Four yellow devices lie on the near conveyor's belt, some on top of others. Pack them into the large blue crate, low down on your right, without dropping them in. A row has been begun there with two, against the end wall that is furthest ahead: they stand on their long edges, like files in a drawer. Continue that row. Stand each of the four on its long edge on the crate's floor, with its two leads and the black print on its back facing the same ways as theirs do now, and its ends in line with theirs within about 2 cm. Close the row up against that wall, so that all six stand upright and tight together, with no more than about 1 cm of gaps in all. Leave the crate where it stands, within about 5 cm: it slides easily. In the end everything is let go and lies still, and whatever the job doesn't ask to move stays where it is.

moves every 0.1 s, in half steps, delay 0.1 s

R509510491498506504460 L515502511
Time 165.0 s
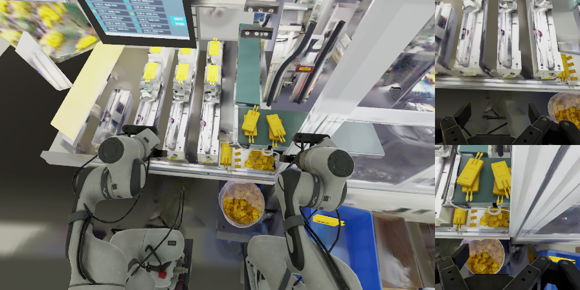C559 R581702354503587549600500493088e555658204 L434704361503588548600500494088e440659210

R519522485497514508460 L530506522498502500500
R540546467491528515463 L564512545496504500500
R557564452488540521473 L593516569494506500500
R577588432482556529482 L630520596492508501500
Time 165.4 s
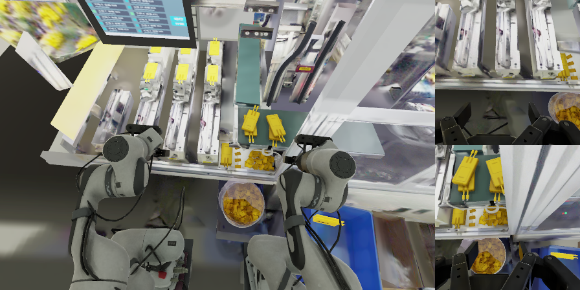C559 R584705352503588547599504486061e553658205 L438705363502588547600502492088e440656213

R590604419478568534492 L653524615490508499500
R600618410477578536500 L668528628488510499500
R605624408474582534500 L675532635486510499500
R609628407474584532500 L677536637486510497500
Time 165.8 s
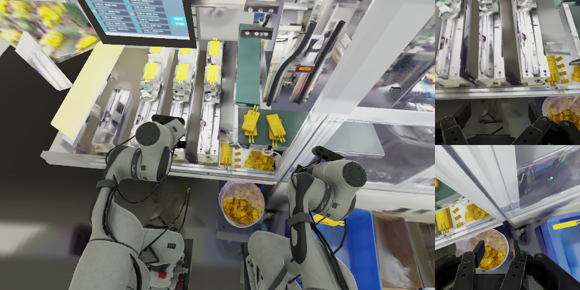C559 R598720341503593537587516454048e544656208 L458708376503590544599504487088e439643228

R614628411474584530500 L679536637486510497500
R622630417474584524500 L681538637486510497500
R628632420473584520500 L681538635486510497500
R632634422471582518500 L681538633488510497500
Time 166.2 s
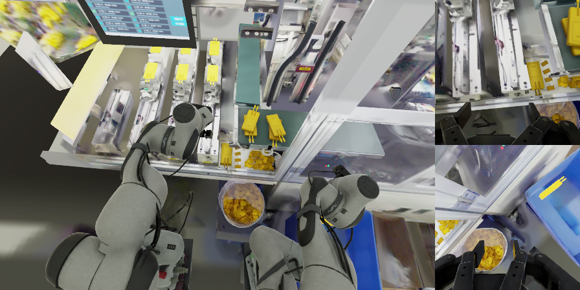C559 R613738328501597526558520421048e538647221 L482714392504592538598504480088e444632255

R634636422471582516500 L681538633488510499500
R636634421471580514500 L680540631488510499500
R641630423469578510500 L682540629488510499500
R631614432471568508500 L680542623486508499500
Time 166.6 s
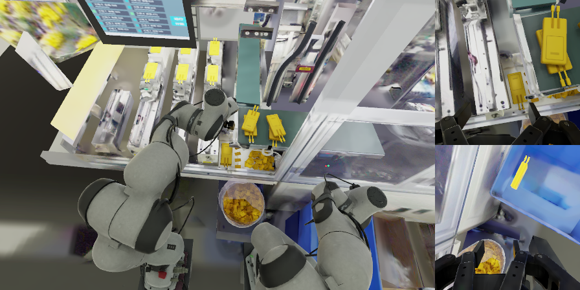C559 R630758316501599515519514403048e547635241 L508719408507594533596503473088e449631283

R620602441472560506500 L677542619486508501500
R595578459478544504500 L658538606486506501500
R574556470484532501500 L642534598488506501500
R551532484490520501500 L606524576490504501500
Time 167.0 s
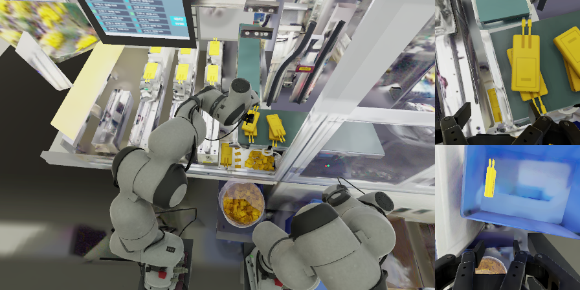C559 R643772307499600503491503400048e564630260 L532726422509596528594501466088e456639308

R533512491494512498500 L577514560494500500500
R522500496498508498500 L543504541
R516494499 L520494525
R514494499 L505490514
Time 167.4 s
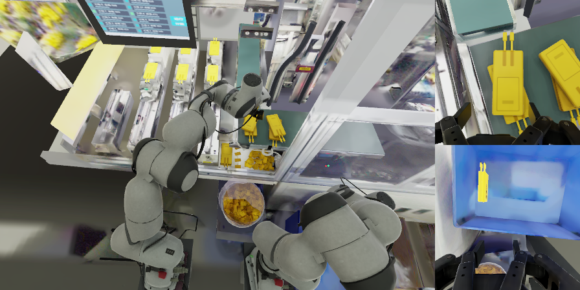C559 R647775306499600500486500401048e570630266 L544730430511596524593499464088e462648321

R512494499 L498488506
R512494499 L496488502
R508496497 L498492500
R504498498 L498494500
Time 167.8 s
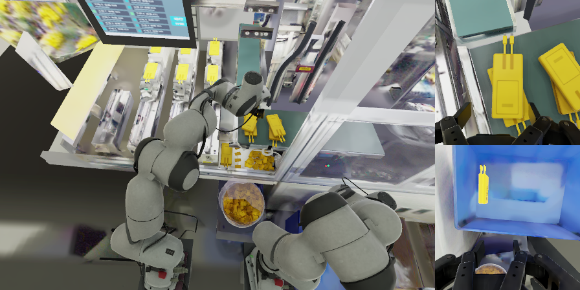C559 R648775306500600500484500401048e570630266 L544729431510596524593499464088e463650322

hold
hold
hold
hold
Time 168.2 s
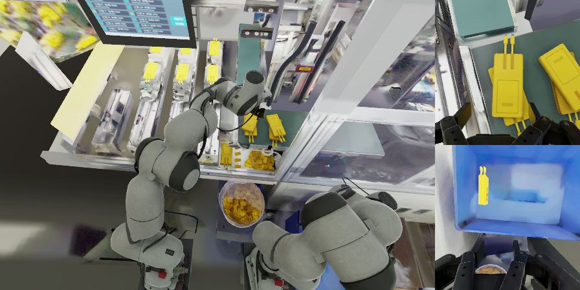C559 R649775306500600500484500401048e570630266 L544729431509597524594500466088e463650322

hold
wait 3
R490500503500494506500 L504512498500502500500
R482498505501490510500 L506528498
R465494513504480522500 L512554495500504500500
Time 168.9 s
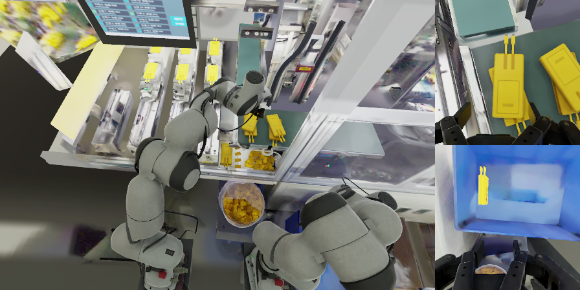C559 R649775306500600500484500401048e570630266 L544729431509597524594500466088e463650322

R453488520506472530500 L516578495
R438480531513462541500 L516584495502504498500
R429476537518456547500 L514580497
R423474544522452552500 L508560499
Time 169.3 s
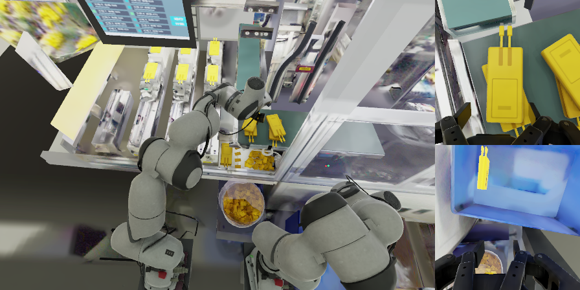C559 R642774307486599500497500400048e571630266 L546739430508597522593501464088e465652324

R421474544526450554500 L504544502
R421476546530450554500 L502530502
R423476546532450554500 L502524502
R423478546536452553500 L502516500
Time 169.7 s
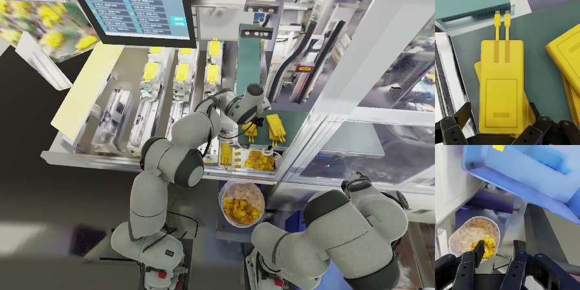C559 R629770311460592504518512402048e574631268 L546746430508597522593501464088e466654326

R423476548538454553500 L502510500
R425478548542458553500 L502506500
R425476548546460553500 L502502500
R427476548550464552500
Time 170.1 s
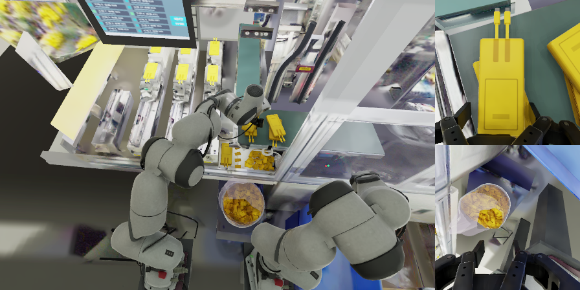C559 R617766315436577506533535412048e580632275 L547747430508597522593501464088e466655326

R428476550552466552500
R428476550554470552500 L498500498502502500460
R430476549556472552500 L496498496500500500460
R428476552558476552500 L496494496500500500460
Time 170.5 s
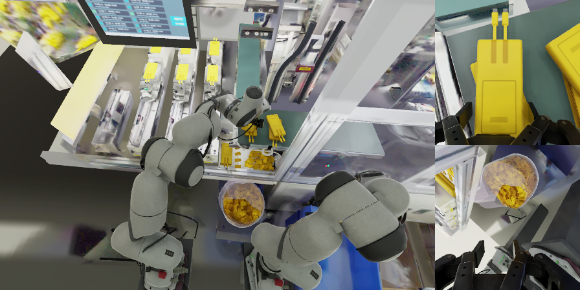C559 R605763319418556509534562429048e587636283 L547748431510597524593500463081e466655326

R428478552560480552500 L494496496500500502460
R420478552560484550500 L494502496498500502460
R412480551560488550500 L494502496498500502460
R401484550553494542500 L494484496498500502460
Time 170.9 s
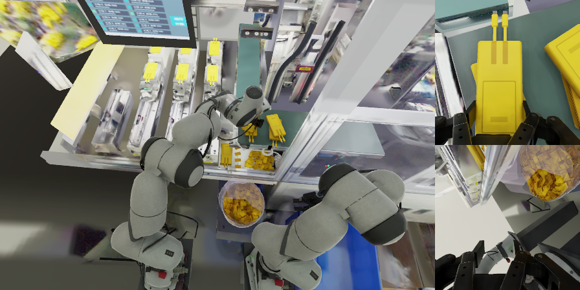C559 R592760324405531510523584451048e594641292 L548748431510597524593500463069e466654326

R395488548545498535500 L496466496
R409492539532502522500 L495430486
R424492530523504514500 L496396478
R452488522515506507500 L497394428494496498490
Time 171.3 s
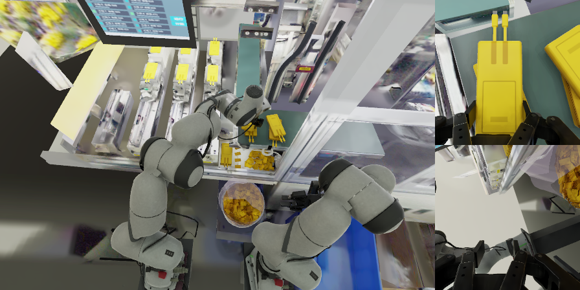C559 R578759328401513509509594467048e598646298 L547745430509596525593501464069e465653324

R473490520512506503500 L501404382490494497490
R485490519510506499500 L499432330486492497490
R489490519510506499500 L493456298482490497490
R489490519510506499500 L486470282482490497490
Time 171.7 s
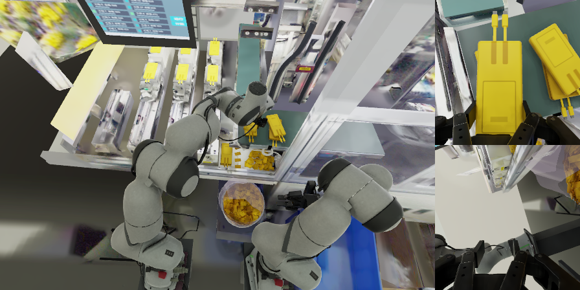C559 R575759328401510509507595469048e598646299 L548733417510597522594498466069e462645314

R489490519510506499500 L481472279484488499490
R489492515508506499500 L481480281484488499490
R491492509 L486486282486488499490
R494494502 L492504286486488497490
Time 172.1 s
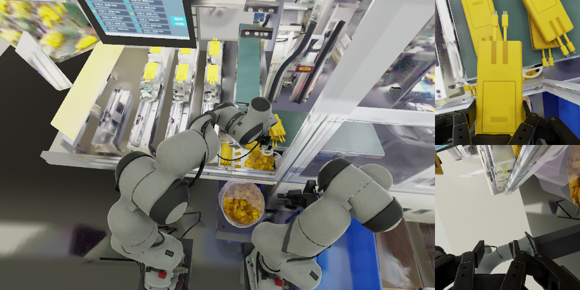C559 R574759330401510512506596472048e597646298 L547732386510599513596495472069e458635296

L498520292488488497490
L507544303488488497490
R502504500 L518560314490488495490
R502506500 L529580331490488495490
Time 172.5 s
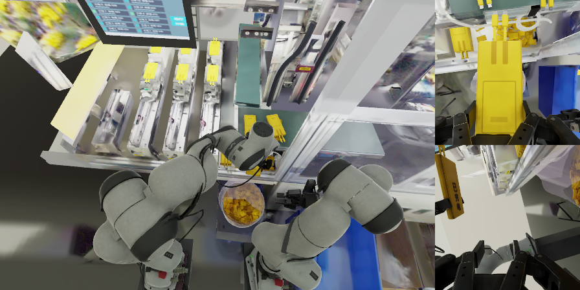C559 R573757331401510513506596474048e596645297 L546738355508600506598494479069e454631280

R502506500 L536592343489490493490
R502504500 L540586367491492493490
L541576385491492493490
L544552416493494492490
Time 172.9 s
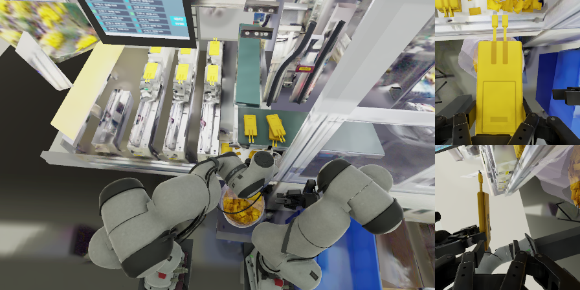C559 R573758331401510513507596474048e596645297 L546753332507600501599493485069e454630274

L546534440493496492490
L546512466495500492490
L545498481495500492490
L545490489497502492490
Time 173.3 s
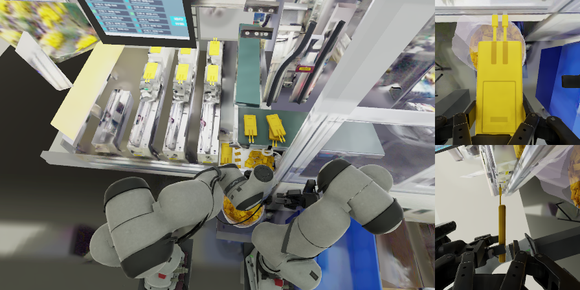C559 R573758331401510513507596474048e596645297 L546761324506600500599494488069e455631274

L545486491497502492490
L545486491497502492490
L543486491497502492490
L539486491497502492490
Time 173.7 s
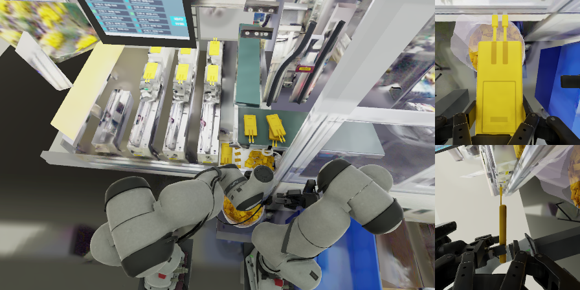C559 R573758331401510513507596474048e596645297 L548761323507600500599493488069e456631275

L532490494498502494490
L520494496
L508498499
hold
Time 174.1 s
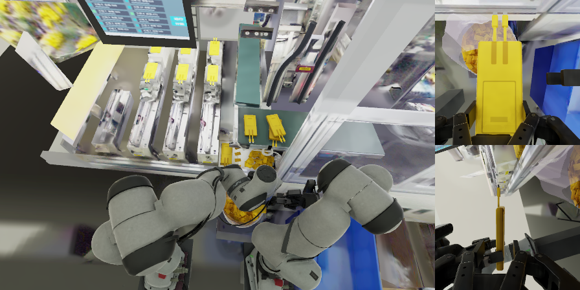C559 R573758330401510513507596474048e596645297 L552759322510599499599490488069e456631275

L496502502
L494500502
L494500502
L494500502
L494500502
L494500502
L494500502
L494500502
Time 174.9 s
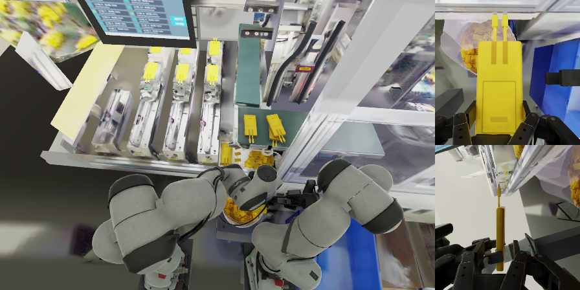C559 R573758330401510513506596473048e597645298 L553759322510599498599489487069e457631276

L496500502
L496500502
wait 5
R484500503
R468498504
R442498508498498500500
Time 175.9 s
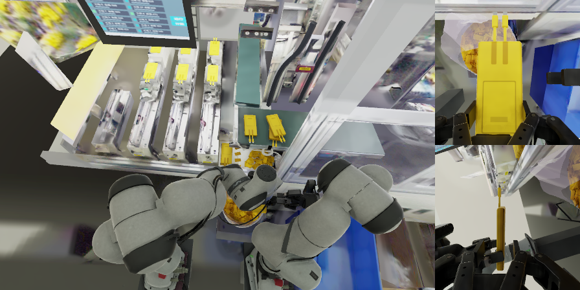C559 R574758331401510513506596473048e596645298 L552760322510599498599489487069e457631276

R416498508
R410500507
R414500503
R430498499
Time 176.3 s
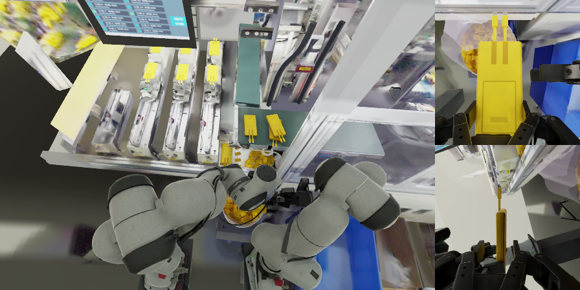C559 R565759333401508512504596472048e595645299 L552759322510599498599489487069e456631276

R444496498500502494500
R462494495500502494500
R473494494500502494500
R483494493501502492500
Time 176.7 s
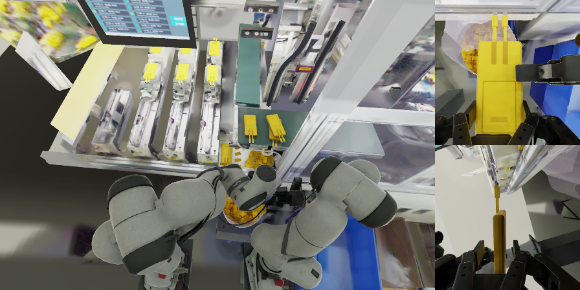C559 R558759334401507512504596472048e592644300 L552759322510599498599490487069e456631276

R486494495501502492500
R488494495502502494500
R485494493500500494500
R487494493500500496460
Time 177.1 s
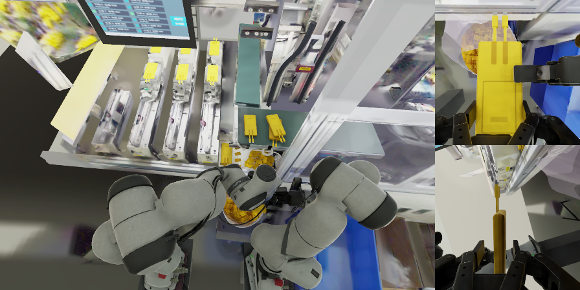C559 R558759334401509512505596472048e591643299 L552759323510599498599490487069e456631276

R490496497500500496460
R494496498500500498460
R498498500500500498465
R500500500500500500474
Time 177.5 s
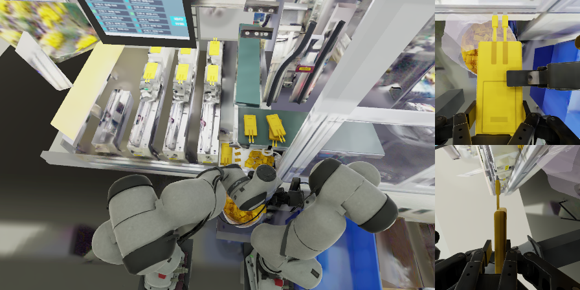C559 R556759333401511512507596472022e589641297 L552759323511599499599489487069e456631276

R498496500500500504482
R498496500500500504482 L500502496498500500519
R498496500500500504482 L500502496498500500519
L500502496498500500519
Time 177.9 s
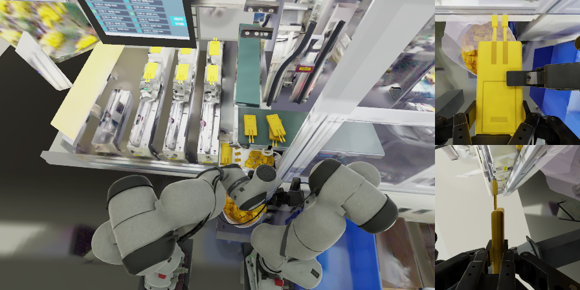C559 R556759333401512512508596472018e589641296 L552759323511599499599489487072e456631275

L500500496498500500513
L498484496
R502498502 L496468496
R504498502 L490436503
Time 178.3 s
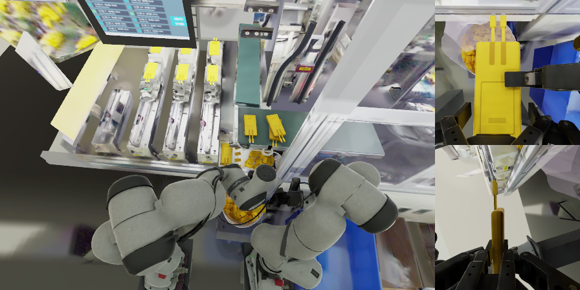C559 R556758333401511512507596472018e589641296 L552759323511599499599489487088e456631275

R504500502 L484406507
R522500498 L479386544502500504500
R538498497 L478378574506498506500
R578496492 L474384612509496507500
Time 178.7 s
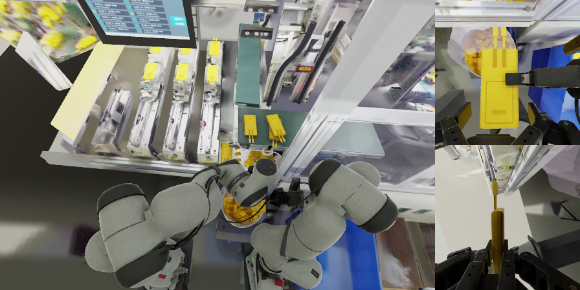C559 R556758333401510513506596472018e590641296 L551748326512599500599488487088e453630270

R609494486 L472394638511496507500
R650498473487498489490 L474410660509496509500
R678506466477500482490 L479426672509496509500
R689516460457504467490 L488448679507496510500
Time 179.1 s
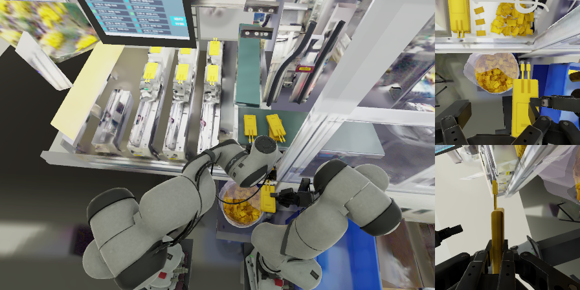C559 R570757332402513514508595470018e593642295 L547732346510599508599490489088e451630269

R689524456445508456490 L498468685507496510500
R681530454436512449490 L506492688505496510500
R675536455433516441490 L513510692505496510500
R669534457433522439490 L519528695505494508500
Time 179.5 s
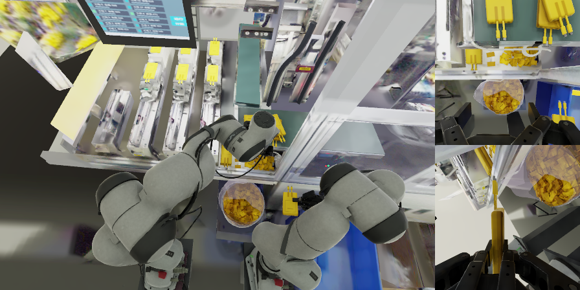C559 R597760326407534515522581446018e595642292 L545725372508598517599494490088e454631282

R669532457435526437490 L523540697505492508500
R669530457437532437490 L525546695505490508500
R669530457441536434490 L525548693506488506500
R671530457445542434490 L523546671504488506500
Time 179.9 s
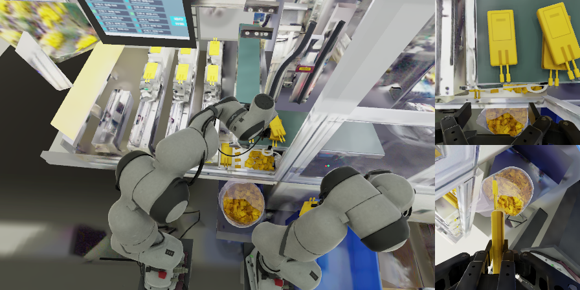C559 R621766320423563512531552420018e592639287 L546728399505597522599497490088e459637301

R671528457449544434490 L521542651504488506500
R671528457453548433490 L521534613502490506500
R671530459457552435490 L516526583503490508500
R671546459463554435490 L512518549501492508500
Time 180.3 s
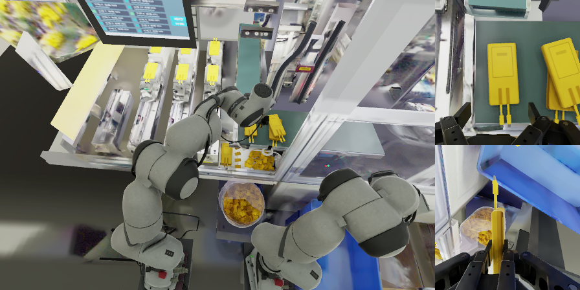C559 R646771314450586508520520404018e590637285 L548732420505597525600497492088e463646316

R669562457467554434490 L506514528501492508500
R653598456473550438490 L501510516498492506500
R639630457476546444490 L497510510498492506500
R610660466483536455490 L493512511498492506500
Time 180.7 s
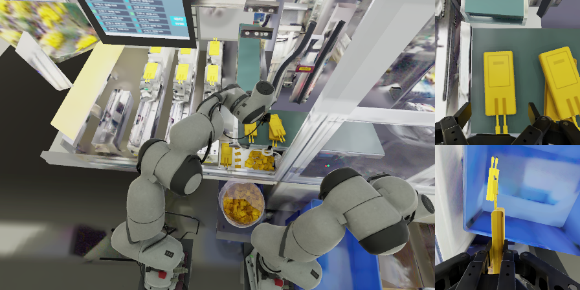C559 R670780309480598505494504400018e593639288 L550733423505596526600497492088e466649320

R588678475485526465490 L493514509498492506500
R561672483488514477490 L495514508498494506500
R547656488493504484490 L498512506500496504500
R542616495495498490490 L500506504
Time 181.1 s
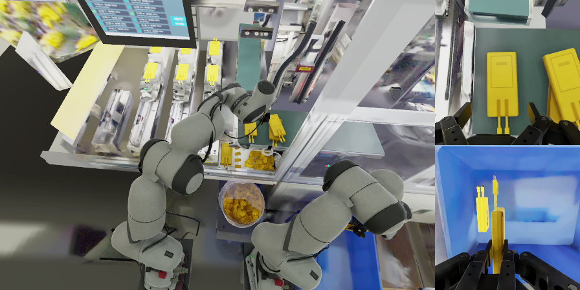C559 R678803305496600501477500403018e603650299 L549734424502597525600499494088e466650320

R542580499499494492490
R540540501499492492490
R536516503501492492490 L498496498
R532502504501492492490 L498496498
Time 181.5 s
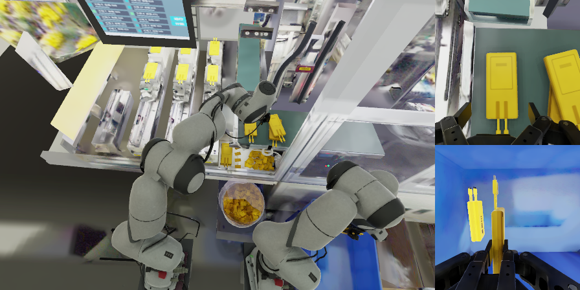C559 R680816305496600499475498403018e611659304 L549735425501597526600500495088e467651321

R528498504501490492490 L498498496
R524498502501490492490 L498498496
R522500500501490492490 L498498496
R516500501500492494490 L498498496
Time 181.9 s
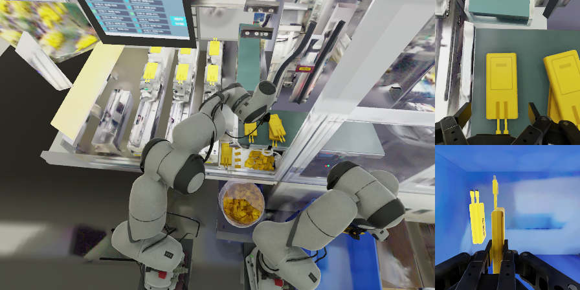C559 R682816305498600500476499403018e612660304 L549735425501597526600500495088e467651321

R512502499 L498498496
R506502500 L498498496
R504504500 L498498496
L498498496
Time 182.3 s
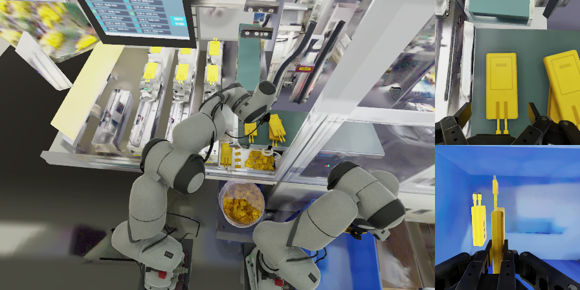C559 R684816305500600500479500402018e612660303 L549735425501597526600500495088e467651321

L498498496
L498500496
L498500496
L498502496
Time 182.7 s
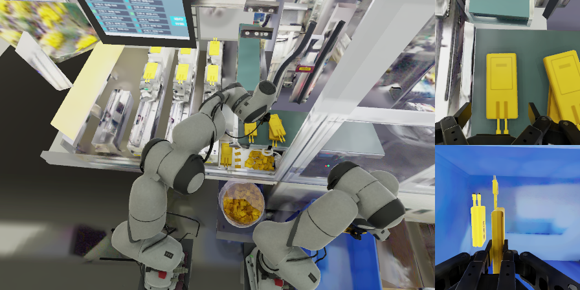C559 R684817305500600499479499402018e612660304 L549734425501597526600500495088e467651321

hold
hold
hold
hold
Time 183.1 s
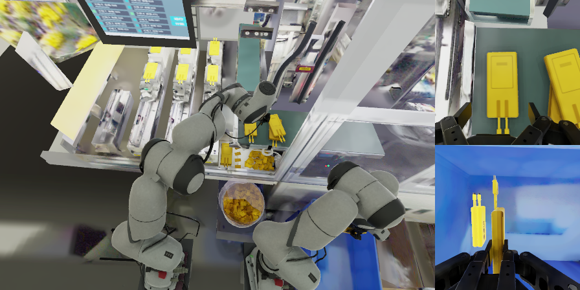C559 R684817305500600499479499402018e612660304 L549735424501597526600500495088e467650321

hold
R496512506 L500514502
R495528512 L500526504500498500500
R494562525500504500490 L502552504
R493592535 L507570508500496498500
R495624537 L511576511502496496500
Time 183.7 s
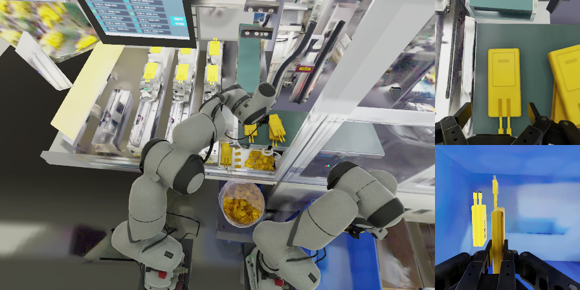C559 R683820307500600500479500402018e614663305 L548738423499597525600502495088e467651321

R497646534 L515576515502496496500
R502656524 L517562515504496496500
R507658514 L517550515504498496500
R512644505 L519538515504498496500
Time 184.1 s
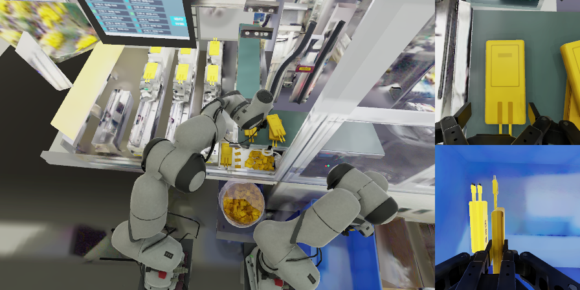C559 R680838312499600499479499402018e620676309 L547747423499597524600502497088e468652323

R516630501 L517532515504498496500
R516600501 L517524515504498496500
R516576503 L517518515504500496500
R512554503 L517514515504500496500
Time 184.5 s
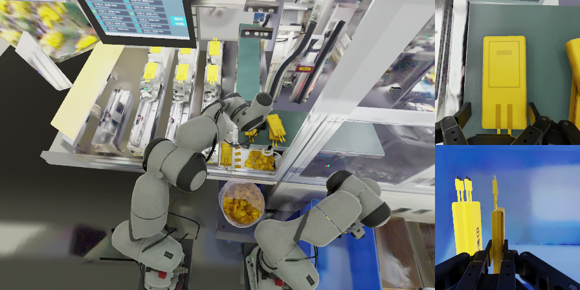C559 R680856312499600498478498403018e626691310 L547750423499597524600502497088e468653324

R510542505 L517512515504500496500
R508536503 L517512515504500496500
R506534504 L517512515504500496500
R504526500 L515512513504498496460
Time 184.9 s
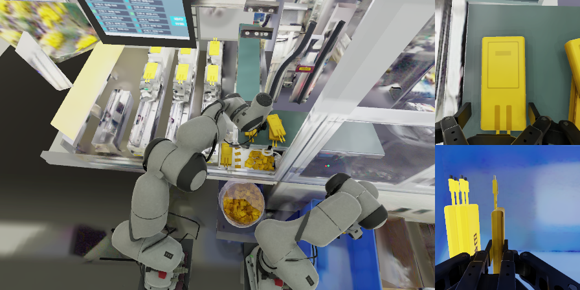C559 R681862313499600499477498403018e628697310 L548751423499597525600502497088e468654324

R502518500 L511508509502498498460
R502512500 L507504508502498498460
R500506500 L504498506500500500460
R500504500502502500514 L500500504500500500460
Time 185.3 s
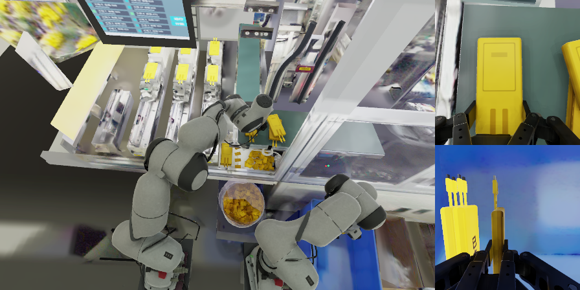C559 R682864313500600499477499403018e628699310 L549752424501597526600500497069e469654324

R500504498502502500512 L500500504500500500460
R500504498502500500512 L500484502500500500460
R498504498 L500466502
R498486498 L496432494498506500490
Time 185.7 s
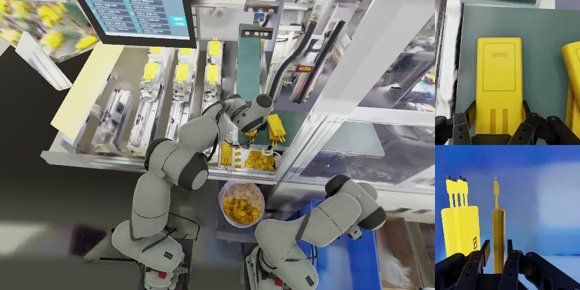C559 R682864313500600499477499403030e629699309 L550752425501597526600500497069e469654324

R496468498 L491400485498510502490
R496430500500500500518 L474390452492532505490
R494392500500500502518 L456390417489552509490
R490342497500500502515 L437406386485574509490
